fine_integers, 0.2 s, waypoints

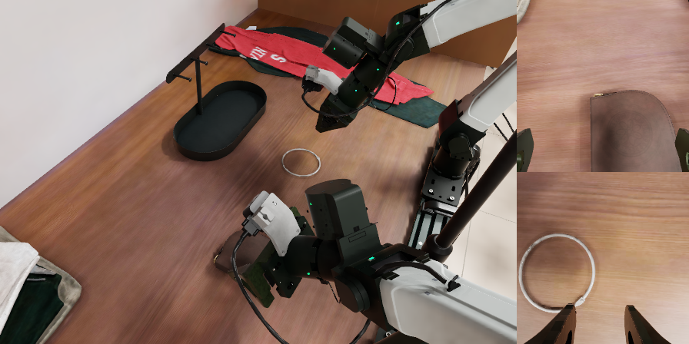R 268 -196 78, 43 9 -90, 4 -100 -9, 29. L 249 159 87, 82 -3 -57, -7 -100 -4, 96. Camera 98 427 600, 32 -60 -73, -88 -47 0
26794,-19644,7825,-29724,-245,-6755,2913,24945,15929,8714,-27803,1202,-14480,9580

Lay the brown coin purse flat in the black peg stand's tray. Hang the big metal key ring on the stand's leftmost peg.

28279,-19072,7689,-30373,-610,-5276,2778,25841,14428,8779,-28136,706,-14372,9580
